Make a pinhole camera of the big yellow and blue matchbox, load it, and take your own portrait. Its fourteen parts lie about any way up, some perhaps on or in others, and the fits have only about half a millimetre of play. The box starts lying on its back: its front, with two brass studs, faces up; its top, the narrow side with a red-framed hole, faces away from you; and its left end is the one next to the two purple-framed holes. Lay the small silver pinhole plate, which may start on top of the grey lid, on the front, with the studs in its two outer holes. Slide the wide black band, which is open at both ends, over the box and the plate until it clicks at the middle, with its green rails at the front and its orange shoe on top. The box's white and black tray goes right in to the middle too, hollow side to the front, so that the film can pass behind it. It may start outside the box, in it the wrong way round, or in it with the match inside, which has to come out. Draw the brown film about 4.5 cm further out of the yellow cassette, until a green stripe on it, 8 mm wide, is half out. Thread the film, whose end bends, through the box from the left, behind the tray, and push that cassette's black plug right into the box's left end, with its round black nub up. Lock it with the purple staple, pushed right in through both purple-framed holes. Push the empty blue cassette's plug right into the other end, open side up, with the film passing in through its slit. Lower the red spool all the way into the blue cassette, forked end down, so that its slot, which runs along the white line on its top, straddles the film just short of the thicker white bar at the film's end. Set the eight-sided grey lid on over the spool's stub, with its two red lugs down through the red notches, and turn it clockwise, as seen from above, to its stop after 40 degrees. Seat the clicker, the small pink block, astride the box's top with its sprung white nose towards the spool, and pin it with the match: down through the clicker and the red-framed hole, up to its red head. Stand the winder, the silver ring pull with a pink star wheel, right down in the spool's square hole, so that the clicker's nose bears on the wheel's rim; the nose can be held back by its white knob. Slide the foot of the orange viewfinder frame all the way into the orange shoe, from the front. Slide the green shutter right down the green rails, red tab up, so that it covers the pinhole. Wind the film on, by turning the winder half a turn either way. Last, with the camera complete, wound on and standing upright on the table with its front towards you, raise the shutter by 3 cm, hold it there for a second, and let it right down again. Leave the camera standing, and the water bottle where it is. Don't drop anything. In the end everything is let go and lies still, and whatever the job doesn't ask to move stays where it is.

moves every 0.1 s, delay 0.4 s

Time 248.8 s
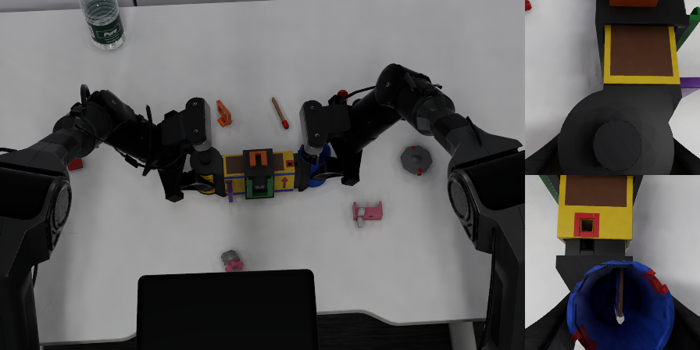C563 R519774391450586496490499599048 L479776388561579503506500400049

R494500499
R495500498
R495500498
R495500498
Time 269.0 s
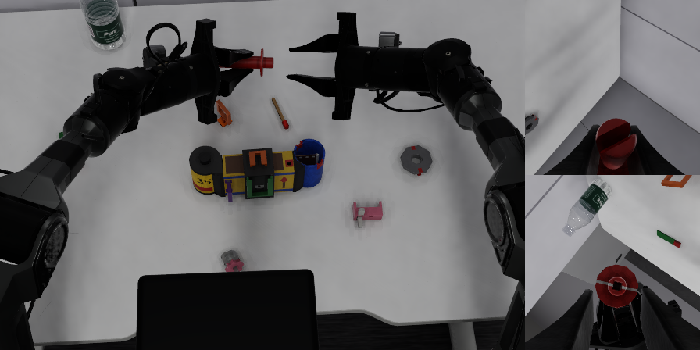C563 R510730408417542536497561421031 L495735413570545555501421562017

R488505503502500499500
R487506504
R489507507
R492507509
R494506509
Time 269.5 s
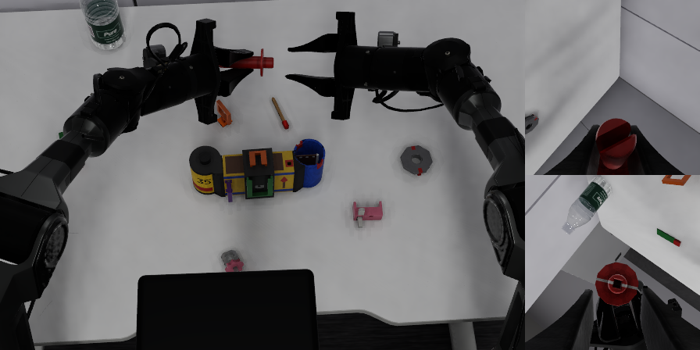C563 R509730408416542535498561421031 L495735413570545555501421562017

R497505508
R497505507
R496505507
R495505508
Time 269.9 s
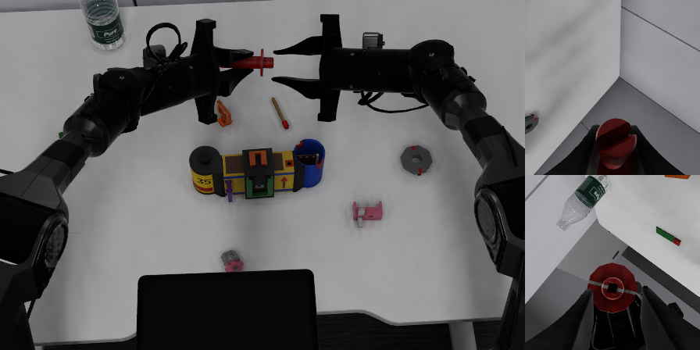C563 R504731408416542534499562422031 L495735413570545555501421562017

R496505508
R498504507
R501503505
R502503505
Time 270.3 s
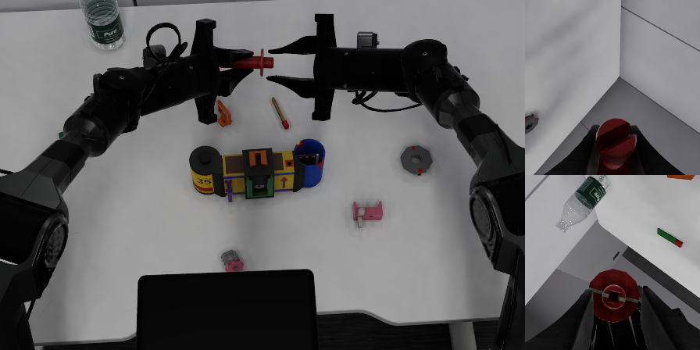C563 R502732409416542534499562422031 L495735413570545555501421562017

R502503504
R502502504
R501502503
R501502502
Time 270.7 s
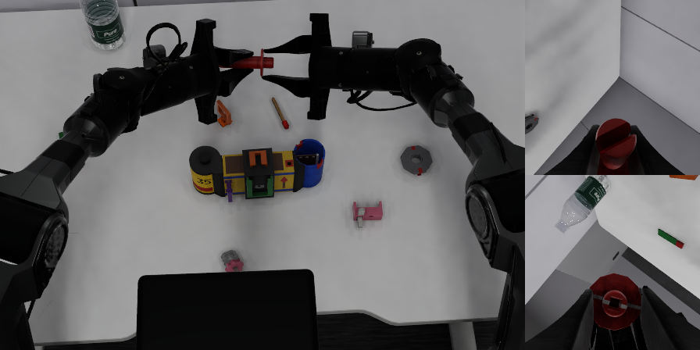C563 R501733410416542535499562422031 L495735413570545555501421562017

hold
hold
R500500500500500500476
R500500500500500500476
R500500500500500500489
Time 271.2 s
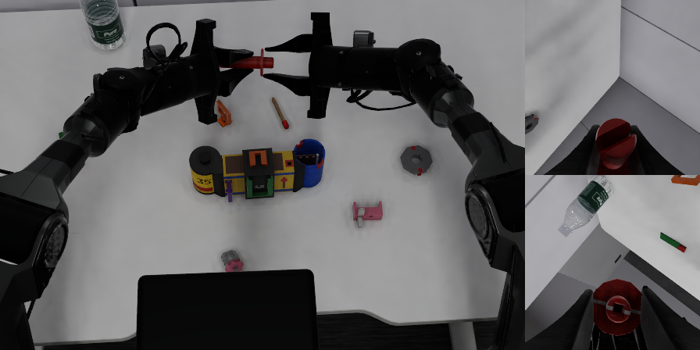C563 R501733411417542536498563422031 L495735413570545555501421562017

R500500500500500500492
R500500500500500500493
R500500500500500500493
hold
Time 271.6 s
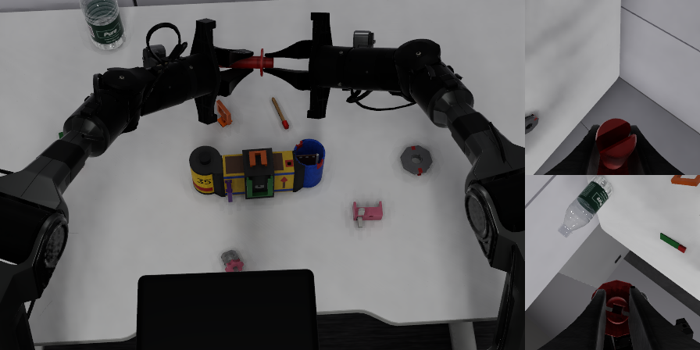C563 R501733411417542536498563422015 L495735413570545555501421562017

hold
hold
hold
L500500500500500500514
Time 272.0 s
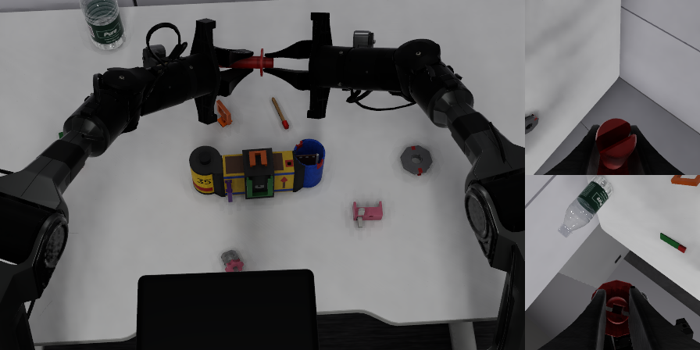C563 R501733411417542536498563422015 L494735413570545555501421562017

L500500500501500500511
L500500500500500500507
hold
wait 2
L494497495
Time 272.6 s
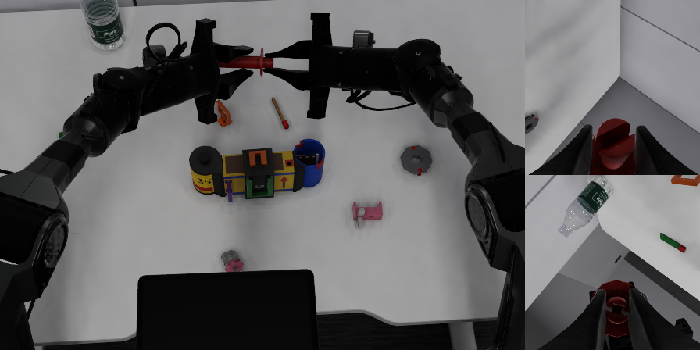C563 R501733411417542536498563422015 L495734413570545556501421562028

L489494491
L485491489
L489490492
L491490493
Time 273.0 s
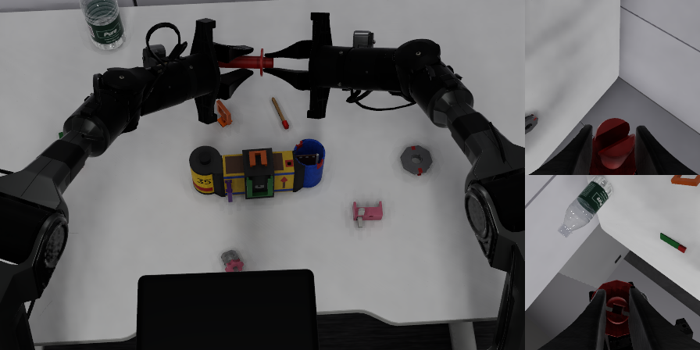C563 R501733411417542536498563422015 L494735413570545555501422562028

L492492493
L492493492
L493492493
L493492493
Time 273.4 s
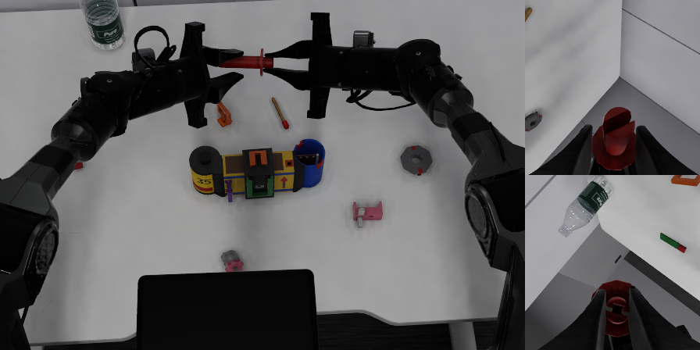C563 R501733411417542536498563422015 L491733411570545555501422562028

L493492493
L493493493
L495495495
L497496497
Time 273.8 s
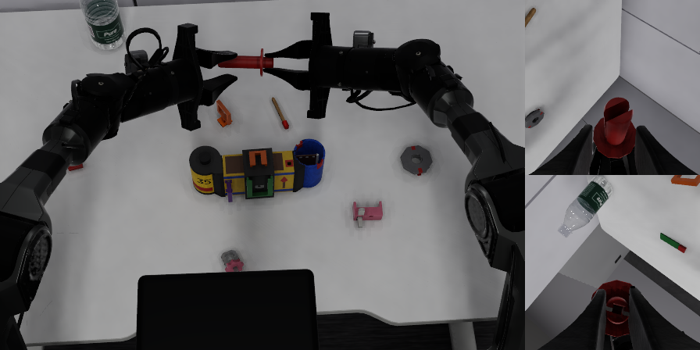C563 R501733411417542536498563422015 L488731408570545555501422562028

L499496498
L499497498
L499496498
L499496498
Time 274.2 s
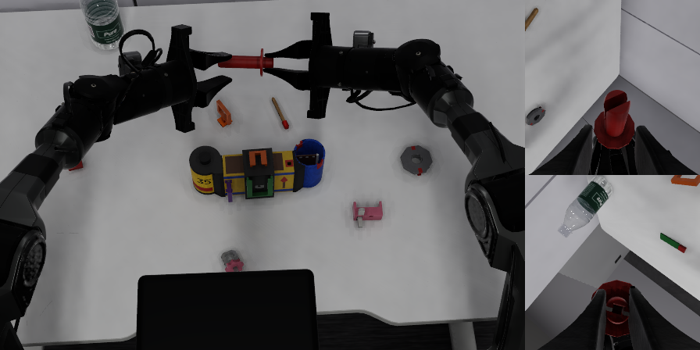C563 R501733411417542536498563422015 L487731407570545555501422562028

L499497498
hold
hold
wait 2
R502502497504496494490 L490503492503504507500
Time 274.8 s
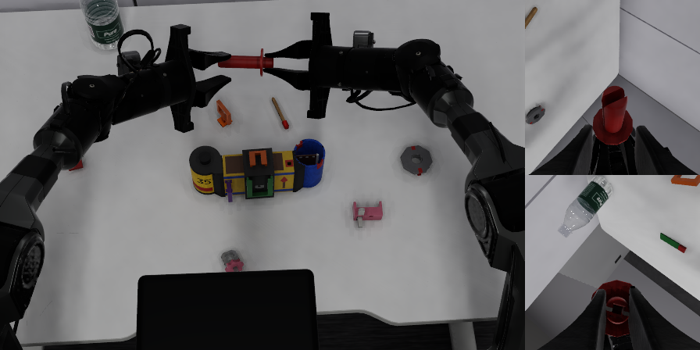C563 R501733411417542536498563422015 L487730407570545555501422562028

R504504494507492488490 L480506484505508514500
R505505492510488484490 L473507478507511518507
R505505490512486482490 L471508475508513520507
R504504488512485481490 L471509475507514520508
R504504487512485481490 L471509475507514520505
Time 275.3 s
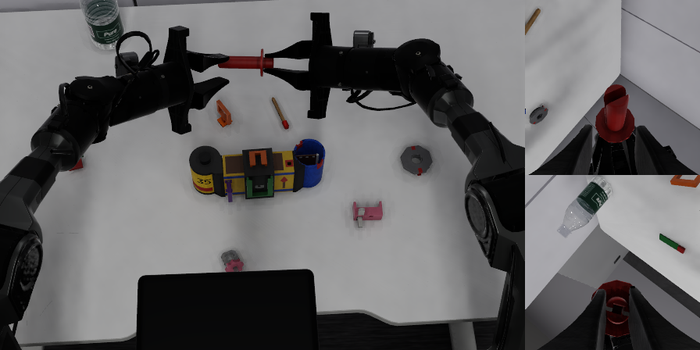C563 R502734411418545535502564424015 L484730405569547554507421560028

R505503487512485481490 L470510475508514521506
R505502487512485481490 L470510475508513521500
R506502487512485480490 L469510475508513521506
R506502487512485480490 L469509476508514520500
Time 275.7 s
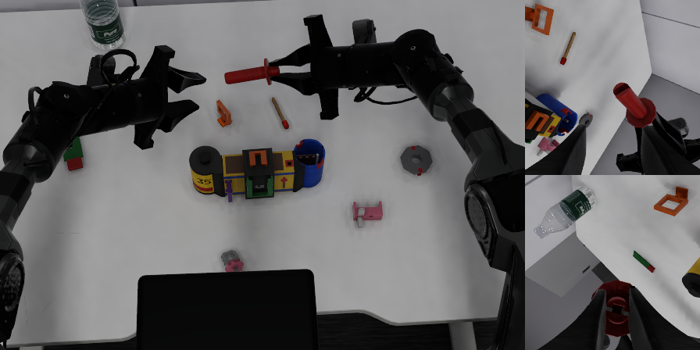C563 R504737409423556531525571434015 L475732396565559548533421552038

R506502487512485480490 L469509476508514520506
R507502488512485481490 L469509476508514520500
R507502488512486481490 L469509476507514520506
R508502489512486481490 L469509476507514520500
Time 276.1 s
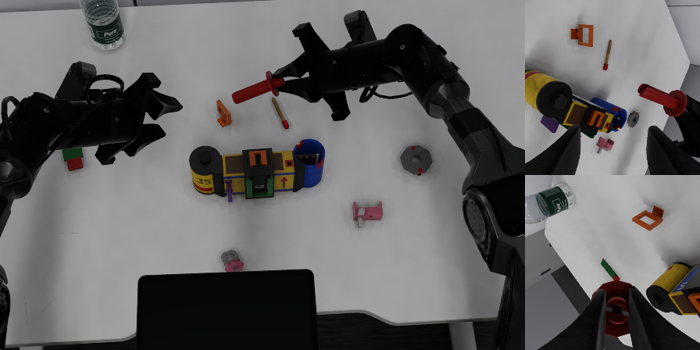C563 R505739406431567528548571449015 L465735387557570543558428539045

R508502489512486480490 L469509477508513521505
R508502490512486480490 L469509477508513521500
R508502490512486480490 L469508477508513520506
R509502490512486480490 L469508477507514520505
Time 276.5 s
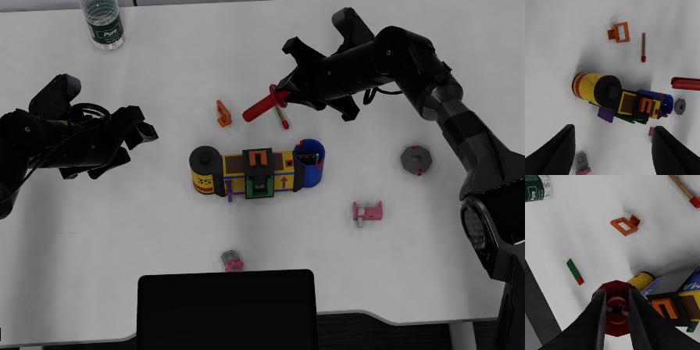C563 R507740403440575527566566464015 L456737379549577540575439525051

R509503490512486480490 L469508477507514520506
R510504490512486480490 L469508478507514520500
R510505491512486480490 L468508478508514520506
R510504492512487481490 L470507479507513519500
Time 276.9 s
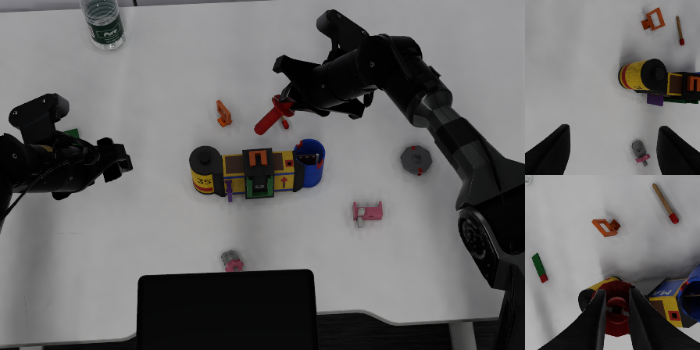C563 R509742400452583529583553486015 L445739369535585540591459507059

R508501496510491486490 L479505486505509514500
R507500497509492488490 L482504489505508512500
R506500498509493490490 L483504490505507511500
R506500498508493490490 L484503490505507510500
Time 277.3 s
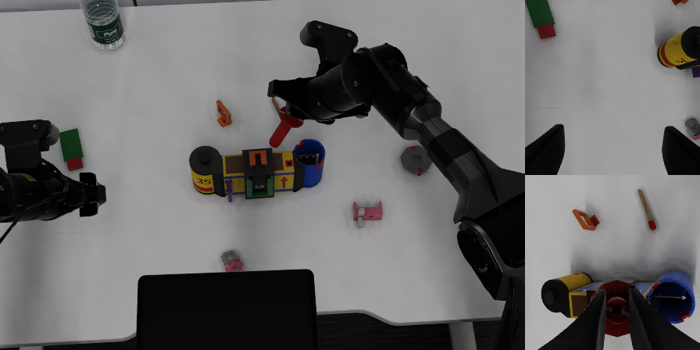C563 R511744396465588533593536505015 L435741360522588542597480490066

R505499499507494491490 L486502493504506509500
R504498500506495494490 L490501498503504506500
R505499498508493491490 L495500501502502504500
R506500496509491488490 L498500502
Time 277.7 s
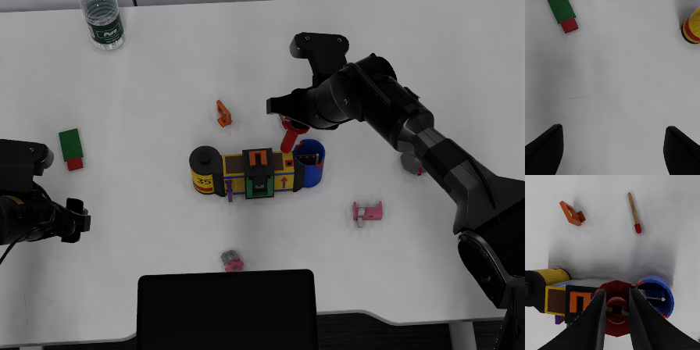C563 R512745395471588537596525515015 L430743355515589543598493481066

R506500497509492488490 L499500503
R506501498508493490490 L499500503
R505502499507494491490 L500500504
R505503499507494491490 L500499504
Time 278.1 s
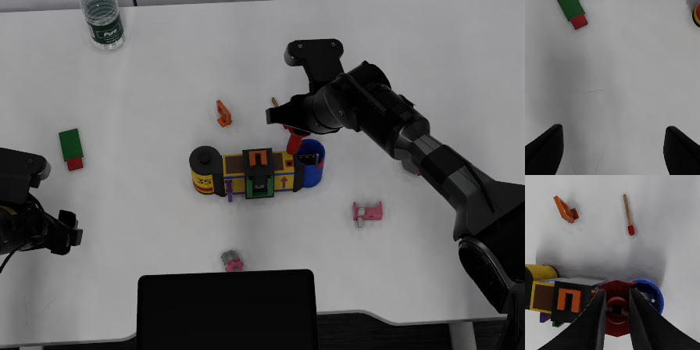C563 R513745394475588540596517521015 L428743354512589544597498477066

R504502500506496494490 L500499503
R503499500505498497490 L500500502
R502497501503499499490
R502496501
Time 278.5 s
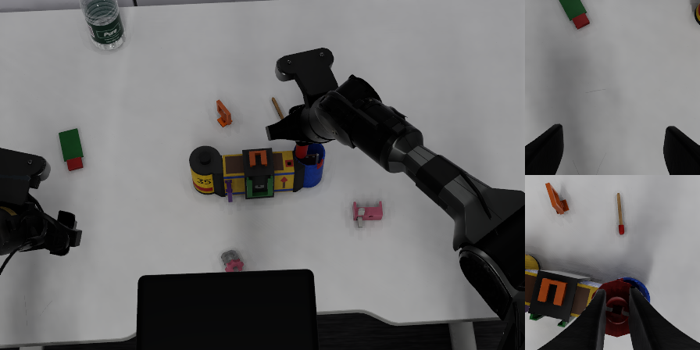C563 R514747392482588544595503531015 L427743354511589544597499477066

R502496502
R502496501
R501497501
R501498501
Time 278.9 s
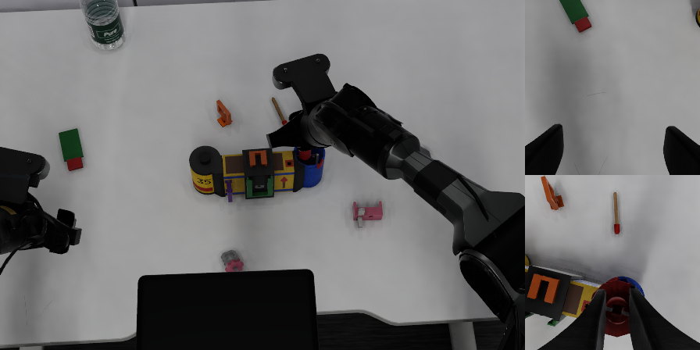C563 R515748392484587546594500533015 L427743354511589545597500477066

hold
hold
hold
R500504500
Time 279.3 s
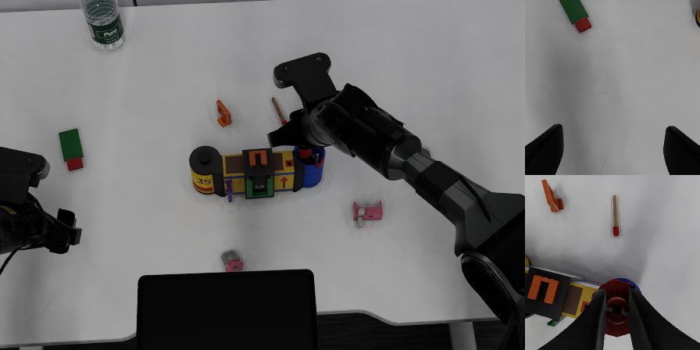C563 R515747392483587547594500534015 L427743354511589545597500477066

R500507500
R500507500
R500508501
R500509501
R499508501
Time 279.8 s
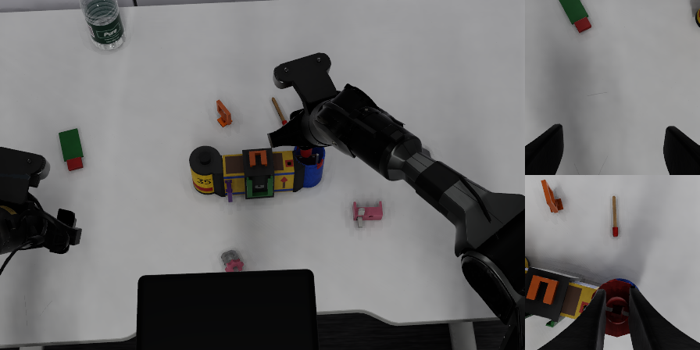C563 R515748392483587547594500534015 L427743354511589545597500477066

R499509500
R500510500
R500509500
R500508500
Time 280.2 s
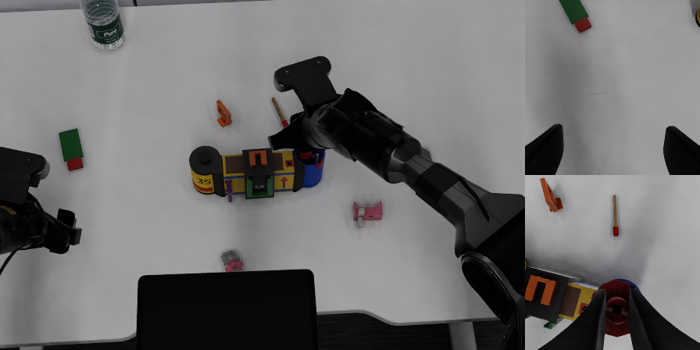C563 R515749392483586548594500534015 L427743354511589545597500477066

R500506501
R500506501
R500506500
R499505500
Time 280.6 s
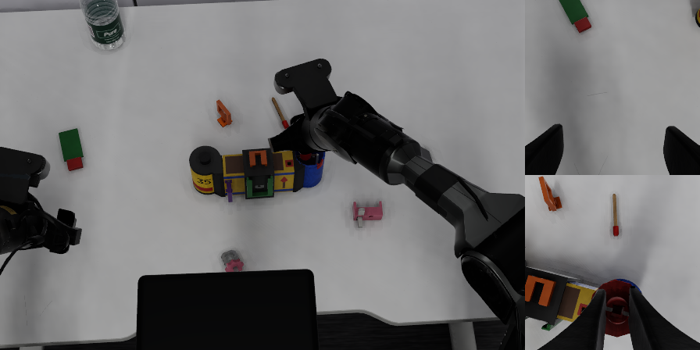C563 R515750392483586548594500534015 L427743354511589545597500477066

R500504500
R500503500
hold
hold
hold
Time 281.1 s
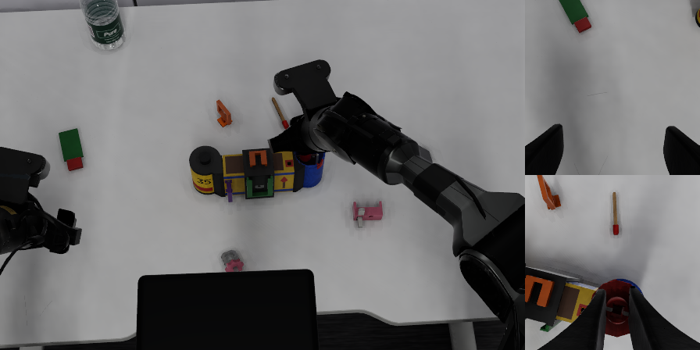C563 R515751392483586547594500534015 L427743354511589545597500477066

hold
R500504500
R500509500
R501513500
R502514500
R503514499
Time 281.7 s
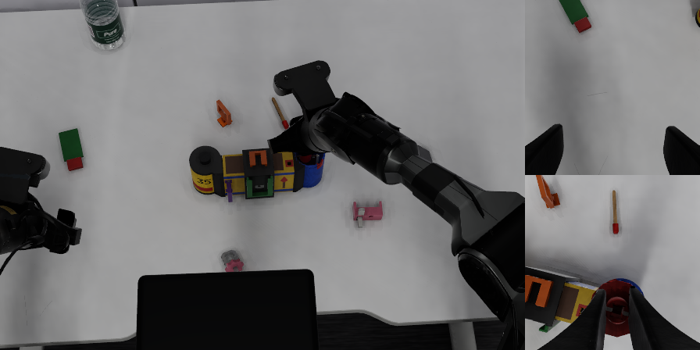C563 R515752392483586547594500534015 L427743354511589545597500477066

R503512499
R503510500
R503506501
R503506501
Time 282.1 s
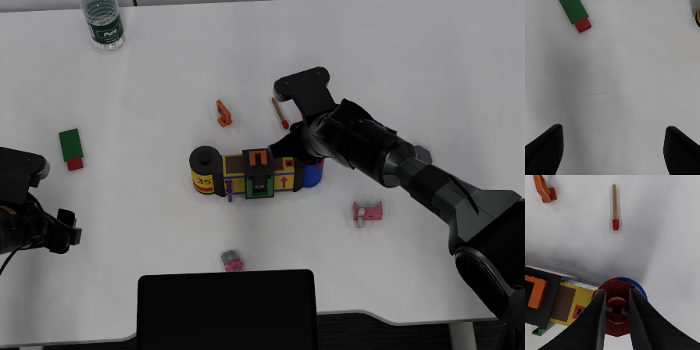C563 R515756392483587547594500534015 L427743354511589545597500477066

R503507501
R503509501
R503508501
R503505502
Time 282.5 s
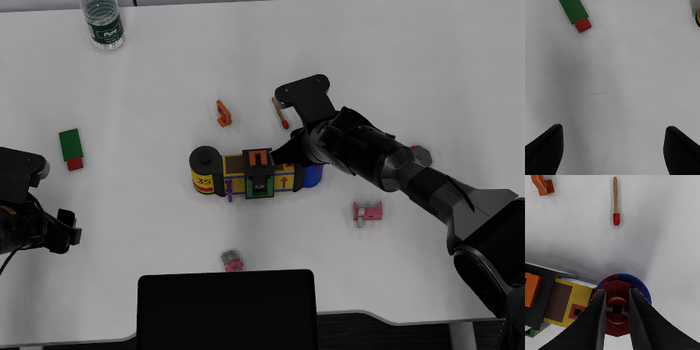C563 R516759391483586547594500535015 L427743354511589545597500477066

R503502502
R503501501
R503500501
R503500501
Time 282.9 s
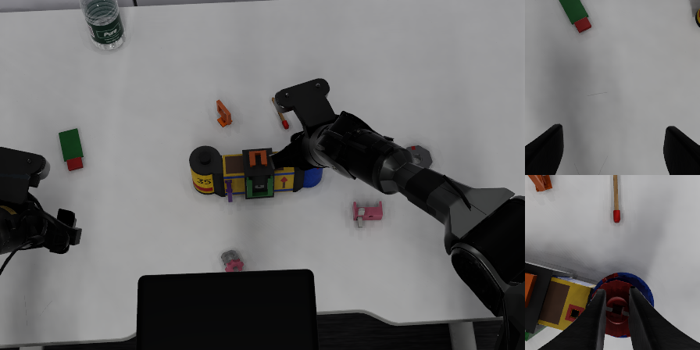C563 R516761391483586547594500535015 L427743354511589545597500477066

R503500501
R502500501
hold
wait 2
R501500501
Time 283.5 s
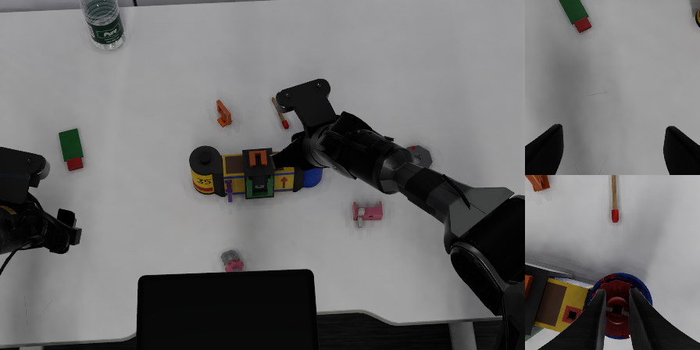C563 R516762392483586547594500534015 L427743354511589545597500477066

hold
hold
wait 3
R500502500500501499490
R500504501
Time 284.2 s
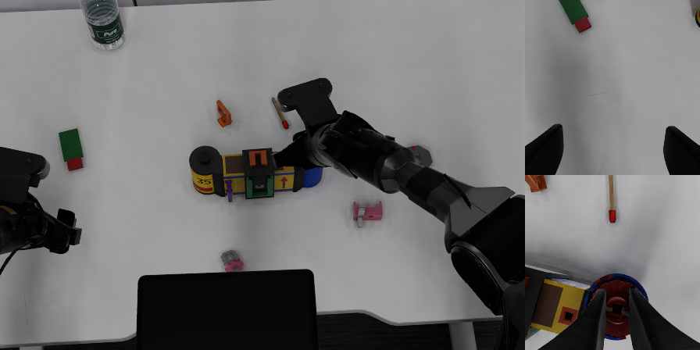C563 R517762392484587547594500534015 L427743354511589545597500477066

R500505500
R499506500
R498506500
R499509499
R499507498
R499506498
R500505498
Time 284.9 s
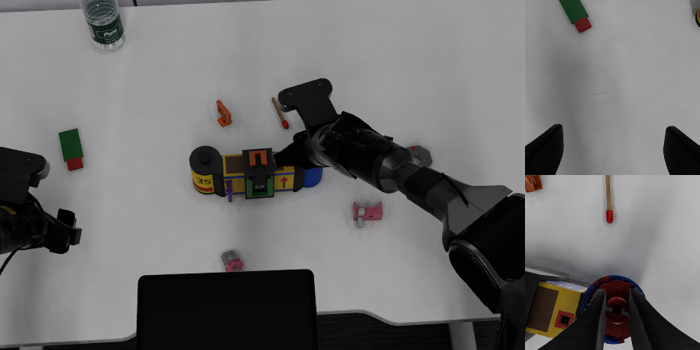C563 R517763393484586548595499533015 L427743354511589545597500477066

R499503498
R499502498
R499502498
R499502498
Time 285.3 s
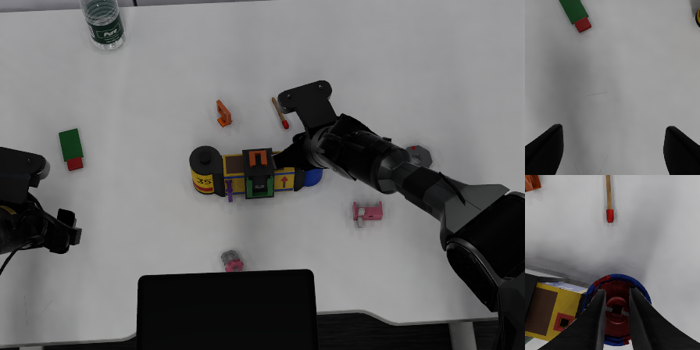C563 R517764393484586548595499532015 L427743354511589545597500477066

R500502498
hold
hold
hold
hold
